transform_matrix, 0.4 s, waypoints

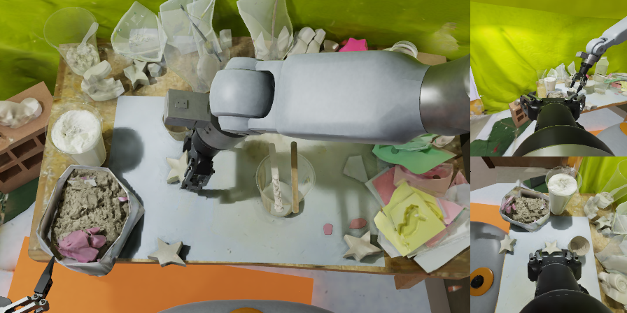R 466 96 13, 1 34 -94, 100 -2 1, 66. L 304 320 135, 93 -26 -25, -27 -96 0, 102. Camera 101 16 961, 38 -1 -93, -2 -100 0
right matrix: 0.019 1.000 0.012 0.466 0.939 -0.022 0.342 0.096 0.342 0.005 -0.940 0.013; gripper: 0.066
left matrix: 0.239 -0.273 0.932 0.304 -0.070 -0.962 -0.264 0.320 0.968 -0.003 -0.249 0.135; gripper: 0.102

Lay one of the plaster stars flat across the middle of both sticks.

right matrix: 0.024 1.000 0.003 0.465 0.940 -0.024 0.341 0.095 0.341 -0.005 -0.940 0.015; gripper: 0.025
